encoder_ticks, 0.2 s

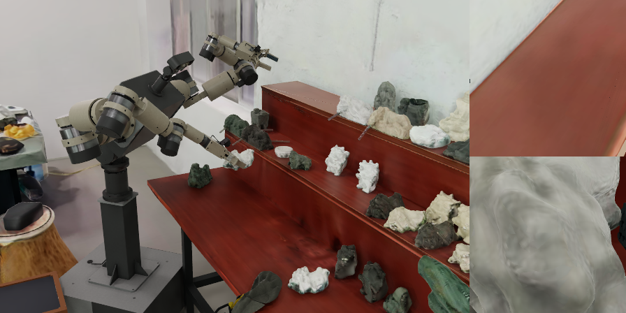R joints 56 66 132 103 -9 -15 -55, 465 -109 209, 50 63 -60, 74 -67 -9, 71. L joints -72 58 -37 -115 -67 116 -47, 450 418 490, 93 2 -37, -12 -93 -34, 76. Camera 1038 -1740 861, -32 88 -34, 94 34 0
2689,2796,3550,3224,1946,1879,1420,71,1225,2711,1629,736,1286,3372,1510,76

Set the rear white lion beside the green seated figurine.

2690,2796,3549,3227,1946,1876,1418,30,1225,2711,1629,736,1286,3372,1510,76
